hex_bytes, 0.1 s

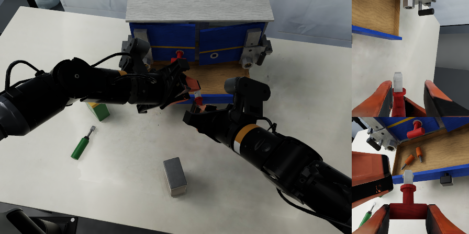R 60 468 263, -44 57 70, 84 53 9, 40. L 29 446 303, 80 51 31, 52 -85 5, 31. Camera 704, 1 88 47, 100 -1 0

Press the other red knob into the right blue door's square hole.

84A84B8707998157A3BEE8757C17C17D5858976AEE
